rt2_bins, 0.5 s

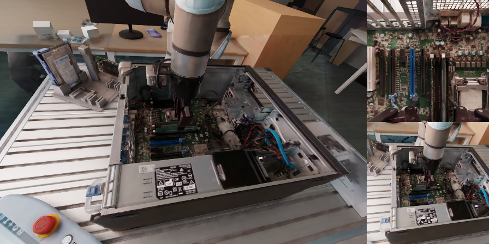R 412 -72 84, 0 -1 -100, -100 1 0, 45. Camera 693 -158 410, -63 23 -75, 20 97 13

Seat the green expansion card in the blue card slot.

0 122 100 156 128 127 121 126
